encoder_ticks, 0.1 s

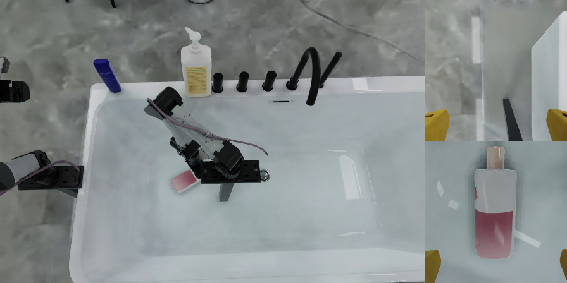R joints 49 166 41 32 3 107, 118 -183 180, 1 -6 -100, -85 -52 3, 93. L joints 20 61 65 -72 8 19, 215 367 679, 40 0 -92, 0 -100 0, 74. Camera -279 -222 1495, 36 -3 -93, -4 -100 2
2607,3938,2514,2418,2084,3269,93,2279,2738,2784,1231,2145,2265,74

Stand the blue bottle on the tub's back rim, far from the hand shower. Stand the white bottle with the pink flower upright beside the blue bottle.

2588,4012,2564,2472,2036,3263,94,2279,2738,2784,1231,2145,2265,74
